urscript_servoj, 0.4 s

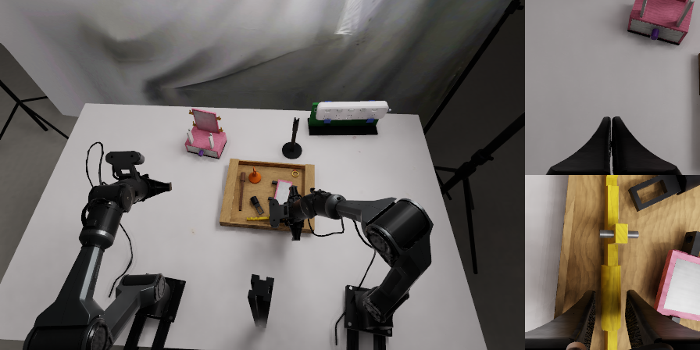R joints 39 101 -45 12 17 -67, 255 -66 33, 19 26 -94, 97 7 22, 22. L joints 11 58 -42 1 42 -2, 255 324 227, 62 6 -78, 10 -100 -1, 0. Camera -119 -6 930, 51 2 -86, 5 -100 0
servoj([0.6789, 1.7699, -0.7784, 0.2101, 0.2979, -1.1770]) # right
rq_move(198) # right
servoj([0.1955, 1.0057, -0.7298, 0.0162, 0.7295, -0.0283]) # left
rq_move(255) # left

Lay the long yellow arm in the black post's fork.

servoj([0.6824, 1.8097, -0.7782, 0.2392, 0.2553, -1.2027]) # right
rq_move(197) # right
